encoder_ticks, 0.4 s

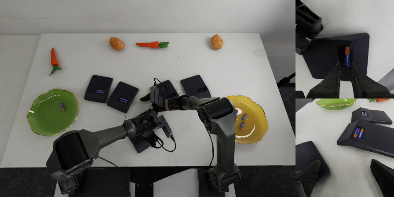R joints 21 128 -58 -79 -57 29, 320 19 22, 5 90 -44, 100 -7 -3, 94. L joints -60 110 -75 2 64 2, 181 4 56, 1 10 -100, -89 -45 -5, 15. Camera 5 -5 857, 41 -1 -91, -1 -100 0
2284,3501,1385,1149,1398,2374,94,1365,3295,1197,2072,2776,2075,15

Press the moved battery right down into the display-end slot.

2282,3514,1391,1141,1421,2356,94,1365,3283,1188,2067,2802,2078,14
